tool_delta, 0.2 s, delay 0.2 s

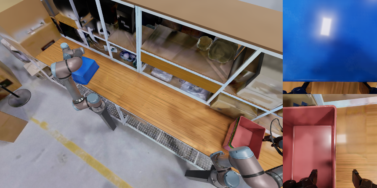R 1064 1213 197, -4 100 8, 82 8 -56, 68. L -837 1360 1180, 0 100 0, -37 0 -93, 88. Camera 1479, 0 88 48, 100 0 0

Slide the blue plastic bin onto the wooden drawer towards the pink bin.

R500500500500500500501 L537501500500500500500
